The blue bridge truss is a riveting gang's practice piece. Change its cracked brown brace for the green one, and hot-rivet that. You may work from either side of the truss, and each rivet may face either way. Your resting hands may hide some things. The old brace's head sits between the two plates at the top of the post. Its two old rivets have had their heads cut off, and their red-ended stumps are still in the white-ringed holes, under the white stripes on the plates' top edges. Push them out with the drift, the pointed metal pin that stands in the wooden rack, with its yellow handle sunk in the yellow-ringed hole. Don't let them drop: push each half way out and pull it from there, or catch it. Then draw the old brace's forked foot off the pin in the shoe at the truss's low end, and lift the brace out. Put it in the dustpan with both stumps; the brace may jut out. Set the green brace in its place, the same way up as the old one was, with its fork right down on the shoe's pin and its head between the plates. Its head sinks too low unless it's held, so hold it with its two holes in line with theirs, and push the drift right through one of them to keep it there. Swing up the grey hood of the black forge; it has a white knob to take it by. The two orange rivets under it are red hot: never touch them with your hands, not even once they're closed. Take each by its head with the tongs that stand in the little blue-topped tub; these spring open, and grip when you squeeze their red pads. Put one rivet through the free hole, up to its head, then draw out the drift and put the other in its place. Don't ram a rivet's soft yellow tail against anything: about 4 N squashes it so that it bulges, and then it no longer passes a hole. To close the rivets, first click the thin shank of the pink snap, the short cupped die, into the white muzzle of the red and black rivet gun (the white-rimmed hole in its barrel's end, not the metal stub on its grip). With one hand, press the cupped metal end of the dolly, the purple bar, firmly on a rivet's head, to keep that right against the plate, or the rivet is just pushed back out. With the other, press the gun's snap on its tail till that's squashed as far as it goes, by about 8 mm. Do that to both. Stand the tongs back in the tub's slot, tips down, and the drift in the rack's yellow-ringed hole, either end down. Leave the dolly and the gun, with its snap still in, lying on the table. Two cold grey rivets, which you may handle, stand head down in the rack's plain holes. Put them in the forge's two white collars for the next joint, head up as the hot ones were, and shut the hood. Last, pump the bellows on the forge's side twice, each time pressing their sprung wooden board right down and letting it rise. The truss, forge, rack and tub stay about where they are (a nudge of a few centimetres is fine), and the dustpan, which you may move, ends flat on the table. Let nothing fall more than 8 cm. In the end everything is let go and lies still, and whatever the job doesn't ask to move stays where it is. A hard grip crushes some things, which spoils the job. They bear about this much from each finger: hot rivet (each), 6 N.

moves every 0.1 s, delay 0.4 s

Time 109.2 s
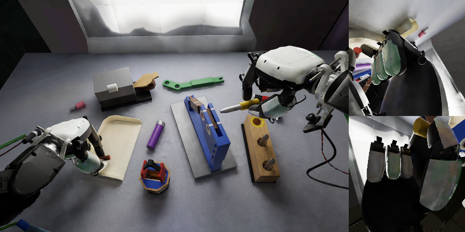C556 R538590317420559491523517404015 L451618298565575510469515594011

L501500500500500500505
L500500500500500500505
L501500500500500500505
hold
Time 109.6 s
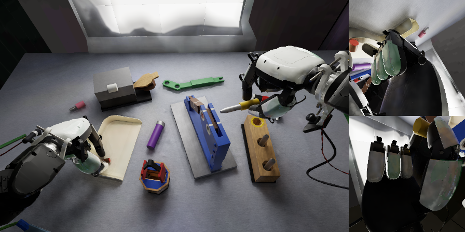C556 R538590317420559491523517404015 L451618298565575510469515594019

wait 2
L502483500
L504466499500501499500
L518458501501504496500
L527459502502506496500
L538463508504505494500
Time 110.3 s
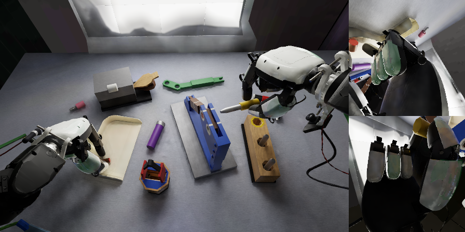C556 R538590317420559491523517404015 L452618298565575509469515594020

L545466512505503492500
L543474516505501493500
L541481518505499494500
L535487516504498495500
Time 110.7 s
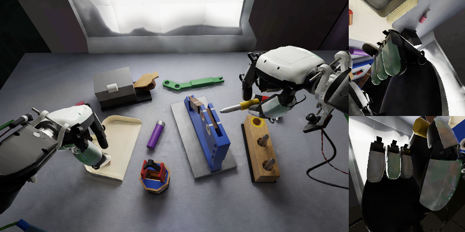C556 R538590317420559491523517404015 L458605299567574506474516595020

L537490513504498496500
L539492512504498496500
L538493510504499496500
L540492505504501495500
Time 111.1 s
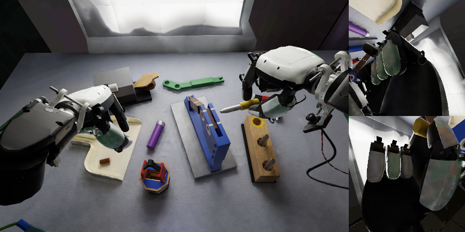C556 R538590317420559491523517404015 L472596304572569510475512596020

L540491502504501495500
L537491500504501495500
L527494499503501497500
L522495498502501497500
